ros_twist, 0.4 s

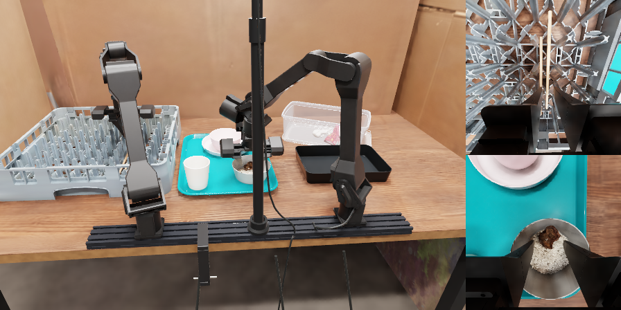R 257 -29 51, 34 -1 -94, -1 -100 1, 48. L 372 360 114, -1 0 -100, -2 -100 0, 19. Camera -611 104 556, 87 -8 -48, -9 -100 0

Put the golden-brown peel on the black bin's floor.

right_twist: {linear: {x: 0.014, y: -0.002, z: -0.034}, angular: {x: 0.00, y: 0.00, z: 0.00}}
right_gripper: {position: 0.050}
left_twist: {linear: {x: -0.061, y: -0.002, z: 0.122}, angular: {x: 0.00, y: -0.39, z: -0.01}}
left_gripper: {position: 0.019}
